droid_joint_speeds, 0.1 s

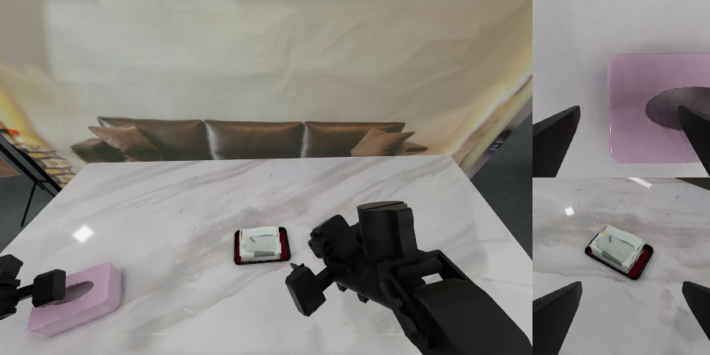R joints 12 78 64 -33 -16 -17, 358 -98 206, 59 41 -70, 57 -82 0, 85. L joints 45 110 84 -47 7 22, 314 508 80, 28 12 -95, 37 -93 0, 85. Camera 157 -10 617, 71 0 -70, -1 -100 -1

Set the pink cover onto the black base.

[0.00, 0.00, 0.00, 0.00, 0.00, 0.00, 0.00, 0.00, 0.03, -0.03, 0.06, 0.00, 0.00, 0.01]
